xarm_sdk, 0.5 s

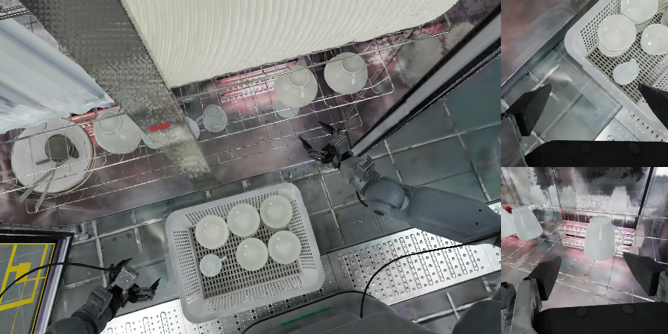R 558 -185 342, 89 30 -35, 33 -95 0, 78. L 327 402 302, 34 -41 -85, -77 -64 1, 100. Camera 296 95 1318, 21 -7 -98, -32 -95 0
right.set_servo_cartesian([557.6, -185.5, 341.8, 179.2, -69.7, 19.8])
right.set_gripper_position(650)
left.set_servo_cartesian([326.6, 402.4, 301.9, 179.6, -32.1, -49.8])
left.set_gripper_position(842)

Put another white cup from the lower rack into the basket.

right.set_servo_cartesian([587.9, -195.1, 342.1, 179.4, -70.3, 15.5])
right.set_gripper_position(655)
left.set_servo_cartesian([326.6, 402.1, 302.0, 179.7, -32.1, -49.9])
left.set_gripper_position(850)
